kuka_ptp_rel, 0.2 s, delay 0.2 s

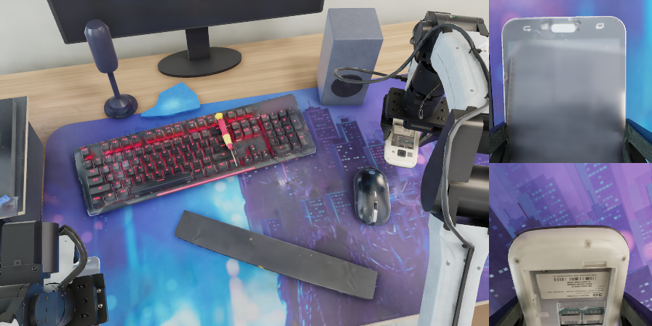R joints -20 139 129 -79 0 6, 447 -391 73, 2 -1 -100, -43 -90 0, 62. L joints -5 69 36 -37 -3 -5, 248 218 62, 35 2 -94, 1 -100 -2, 77. Camera -15 4 751, 56 -11 -82, -19 -98 0

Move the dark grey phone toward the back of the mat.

R: PTP_REL {A1 -0.06, A2 0.31, A3 -3.00, A4 2.38, A5 -0.13, A6 -0.07}
R: GRIP(55.0)
L: PTP_REL {A1 0.16, A2 2.05, A3 -2.38, A4 4.45, A5 0.18, A6 0.59}
L: GRIP(69.6)
